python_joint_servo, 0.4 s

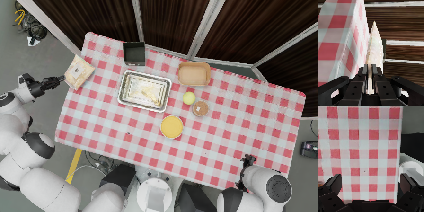R joints 1 -41 1 -155 -1 113 46, 325 -245 292, -1 -2 -100, -100 -2 1, 85. L joints 60 59 1 -83 -72 86 8, 501 653 61, 69 -71 -15, 11 -10 99, 5. Camera 379 113 1309, 10 3 -99, 29 -96 0
right.servo_j([0.015, -0.710, 0.009, -2.698, -0.015, 1.973, 0.800])
right.gripper.move(0.085)
left.servo_j([1.050, 1.035, 0.016, -1.442, -1.255, 1.502, 0.146])
left.gripper.move(0.005)

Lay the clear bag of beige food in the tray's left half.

left.servo_j([1.044, 0.985, 0.014, -1.515, -1.258, 1.529, 0.173])
left.gripper.move(0.000)
